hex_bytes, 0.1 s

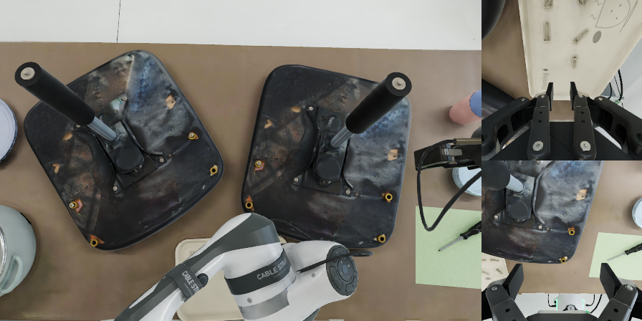R 361 530 75, 2 100 -5, 100 -2 1, 88. L 12 763 -139, -41 90 -15, 20 -8 -98, 26. Camera 874, 1 99 15, 100 -1 0

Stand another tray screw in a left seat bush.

80080080080080080000080E85786480C7A37DFB4B
